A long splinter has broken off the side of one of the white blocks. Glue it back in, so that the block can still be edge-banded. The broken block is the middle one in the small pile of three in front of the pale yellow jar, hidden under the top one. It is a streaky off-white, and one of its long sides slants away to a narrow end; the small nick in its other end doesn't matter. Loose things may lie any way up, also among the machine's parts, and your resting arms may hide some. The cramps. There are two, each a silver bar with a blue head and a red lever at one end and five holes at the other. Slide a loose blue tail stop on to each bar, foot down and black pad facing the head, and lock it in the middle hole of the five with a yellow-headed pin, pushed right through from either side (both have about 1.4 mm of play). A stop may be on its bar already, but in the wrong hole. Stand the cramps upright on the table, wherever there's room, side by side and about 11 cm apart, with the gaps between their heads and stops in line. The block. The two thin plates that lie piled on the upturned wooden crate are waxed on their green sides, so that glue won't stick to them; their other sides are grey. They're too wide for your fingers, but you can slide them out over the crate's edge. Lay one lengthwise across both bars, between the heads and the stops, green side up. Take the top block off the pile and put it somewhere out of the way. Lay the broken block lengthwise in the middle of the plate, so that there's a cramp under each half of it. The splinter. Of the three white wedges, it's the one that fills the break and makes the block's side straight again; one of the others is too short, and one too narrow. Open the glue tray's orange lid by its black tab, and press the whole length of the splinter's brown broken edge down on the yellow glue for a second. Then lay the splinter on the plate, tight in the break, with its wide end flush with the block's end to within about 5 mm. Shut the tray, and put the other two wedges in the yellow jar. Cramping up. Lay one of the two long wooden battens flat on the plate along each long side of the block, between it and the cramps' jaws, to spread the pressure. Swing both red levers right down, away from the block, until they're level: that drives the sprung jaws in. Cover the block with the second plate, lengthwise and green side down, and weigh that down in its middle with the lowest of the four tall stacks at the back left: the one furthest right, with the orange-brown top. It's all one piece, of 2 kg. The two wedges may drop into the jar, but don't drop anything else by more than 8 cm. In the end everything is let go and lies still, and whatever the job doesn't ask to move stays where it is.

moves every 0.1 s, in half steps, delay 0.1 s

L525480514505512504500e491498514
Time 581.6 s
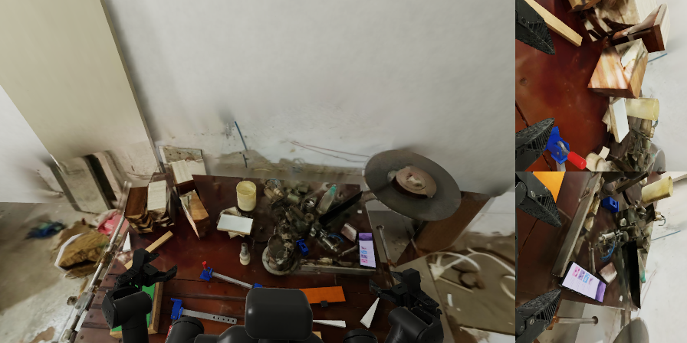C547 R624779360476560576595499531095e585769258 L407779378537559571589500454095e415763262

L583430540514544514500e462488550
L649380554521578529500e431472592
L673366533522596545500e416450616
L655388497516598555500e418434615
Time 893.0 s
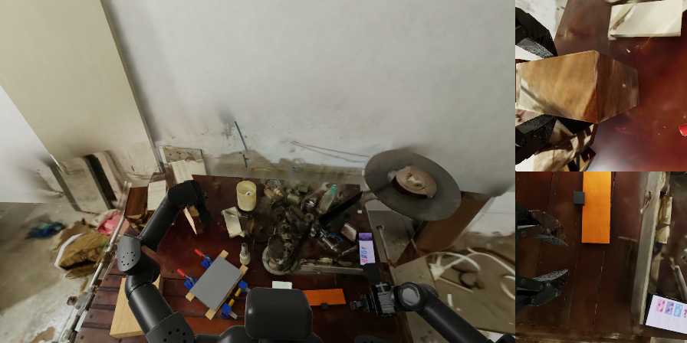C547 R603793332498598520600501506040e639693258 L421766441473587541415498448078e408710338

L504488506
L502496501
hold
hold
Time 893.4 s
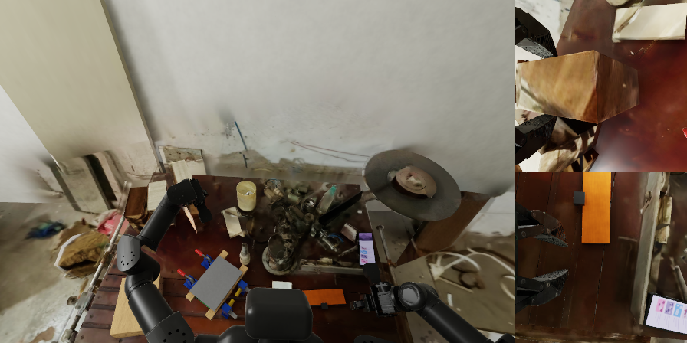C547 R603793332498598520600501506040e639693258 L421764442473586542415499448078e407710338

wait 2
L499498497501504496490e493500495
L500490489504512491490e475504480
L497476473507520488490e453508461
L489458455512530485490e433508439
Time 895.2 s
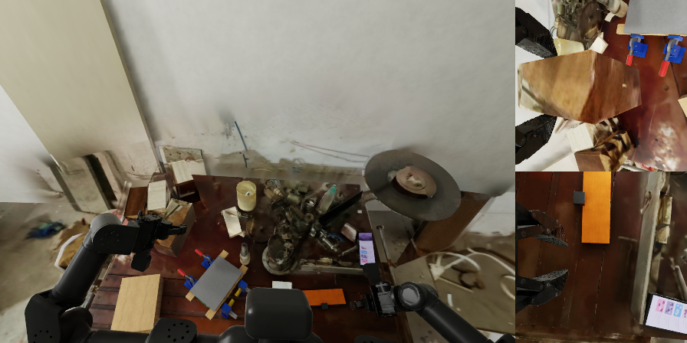C547 R603793332498598520600501506040e639693258 L419726390507577564405487527078e377694292

L493500502
L493502502
L495502502
L497502503
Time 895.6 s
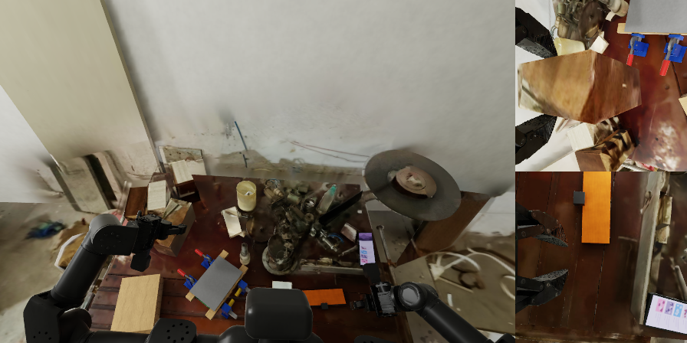C547 R603793332498598520600501506040e639693258 L419725390507577564405487527078e377694292

hold
hold
L508508497497500501490e502504507
L532520489496506500490e501510513
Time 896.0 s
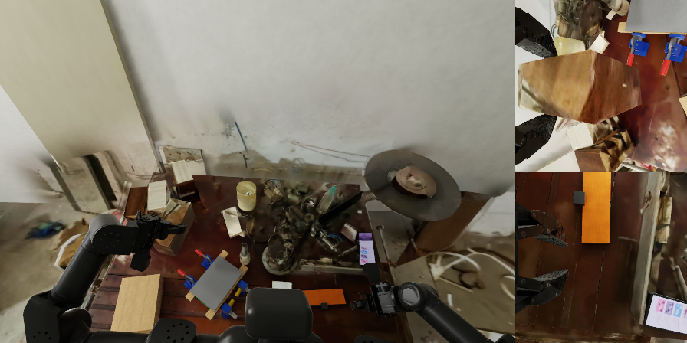C547 R603793332498598520600501506040e639693258 L418726391506577564404487526078e377694292

L564534477494516500490e502514518
L592550460489524500490e504522523
L607564444487526500490e505532527
L608570430485526499490e505538521
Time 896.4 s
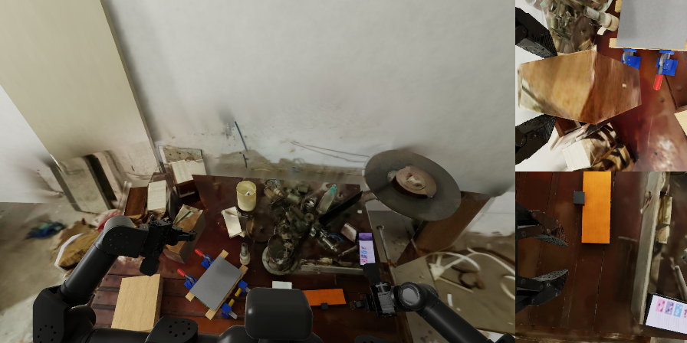C547 R603793332498598520600501506040e639693258 L431733385513580559408488536078e378697295

L604568417484526496490e505542515
L591566411484524496490e505544510
L576556411485522494490e504542501
L561548418487518495490e503538497
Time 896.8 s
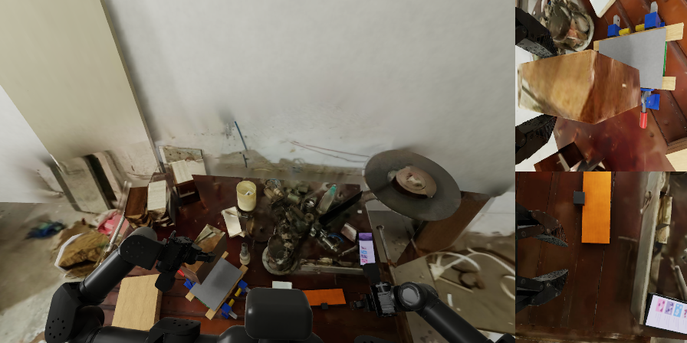C547 R603793332498598520600501506040e639693258 L451745370524585548414495552078e379705298

L542536435489512496490e502530494
L525522456493508497490e501518496
L512510479e500508500
L505504491
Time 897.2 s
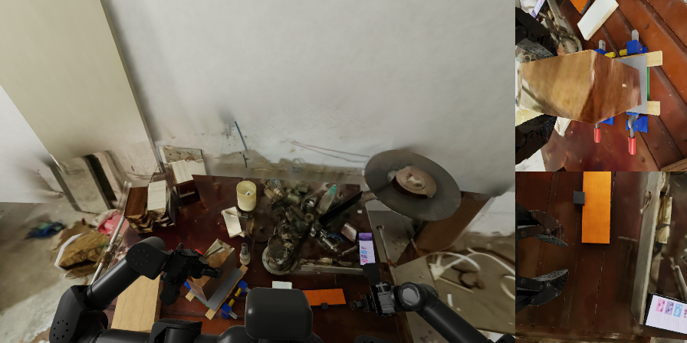C547 R603793332498598520600501506040e639693258 L458751359529587541418500557078e379710297

L505502493
L505504493
L505504493
L505504493
L503502493
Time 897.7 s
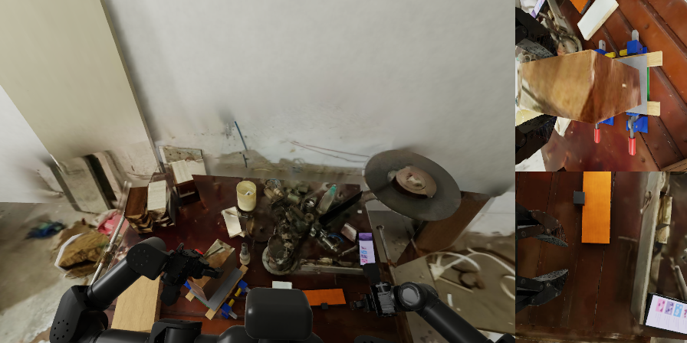C547 R603793332498598520600501506040e639693258 L458751359529586541418500557078e379710297

L501500496
hold
hold
hold
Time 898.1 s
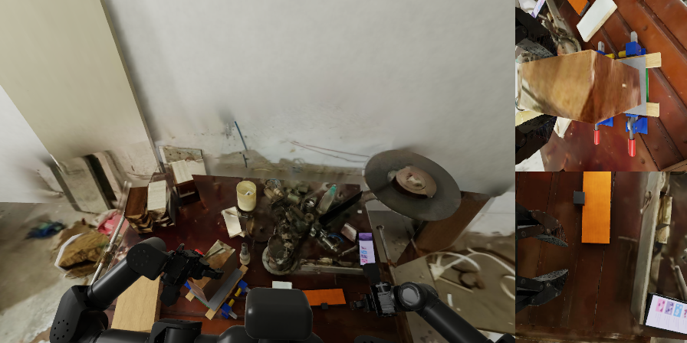C547 R603793332498598520600501506040e639693258 L458751358529587540419500558078e379711297

hold
L500508500
L500516500
L500518500
L501510498e499496497
L503506499e497490497
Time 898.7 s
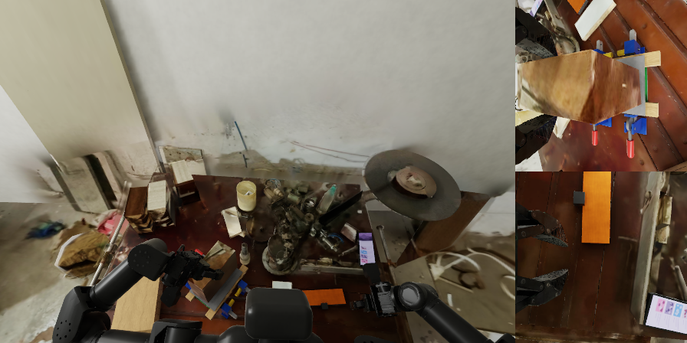C547 R603793332498598520600501506040e639693258 L458754359529587540419501558078e380713297

L500506500
L500510500
L501512498497498501490
L501510498
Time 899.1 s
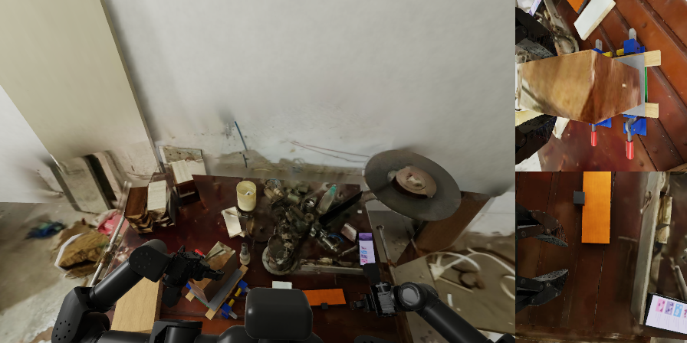C547 R603793332498598520600501506040e639693258 L458755359529587540418501558078e379713296

L500506500
hold
hold
hold
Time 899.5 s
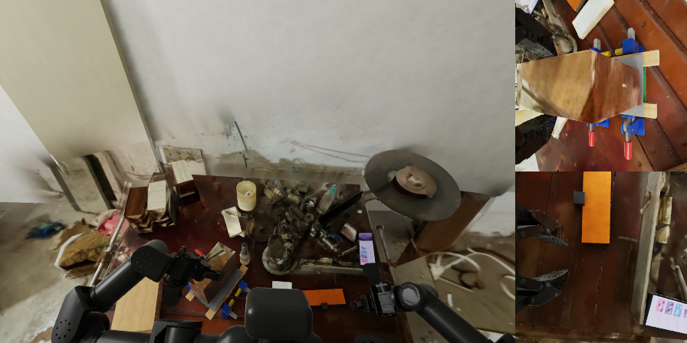C547 R603793332498598520600501506040e639693258 L458756359528587540418500557078e379713296

L503502499
L503506499
L500510500
L500508500
L498508499
L498510499
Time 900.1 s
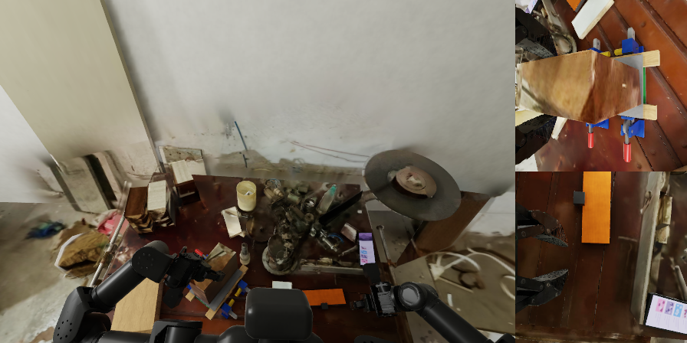C547 R603793332498598520600501506040e639693258 L459758359529587540418501557078e380714296

L498512499
L500500500
L500500500
hold
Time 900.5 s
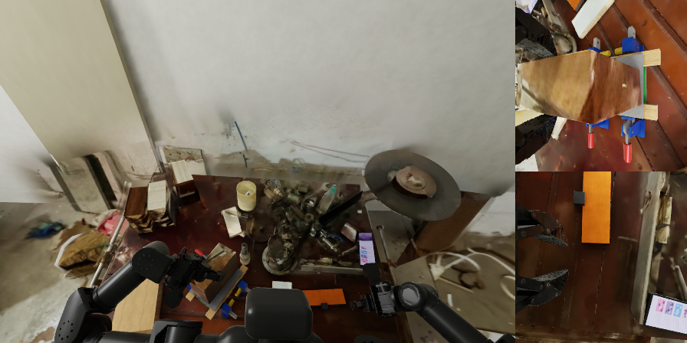C547 R603793332498598520600501506040e639693258 L459758359529587540418500557078e380715296

hold
hold
L498500499500500500516
L500500500500500500516
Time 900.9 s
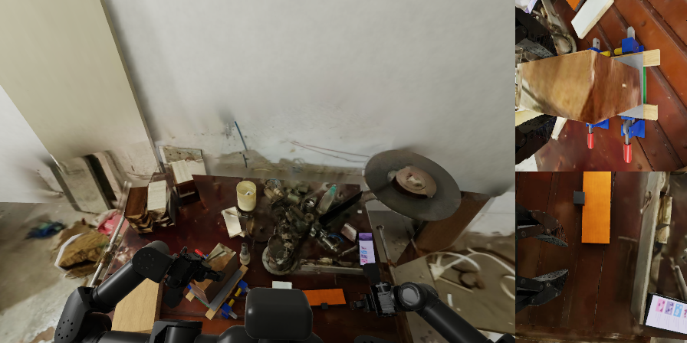C547 R603793332498598520600501506040e639693258 L459758359529587540418500558078e380715296

L500500500500500500515
L498512493497500501508
L498510493
L500506496
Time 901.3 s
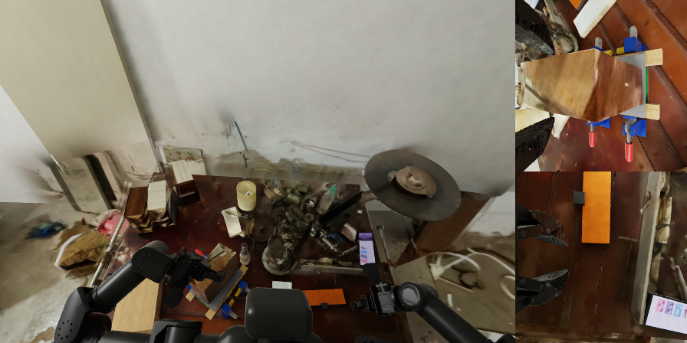C547 R603793332498598520600501506040e639693258 L459758360529587541418500557094e380715296

L501504498
hold
L501482498
L501462498
L495440502
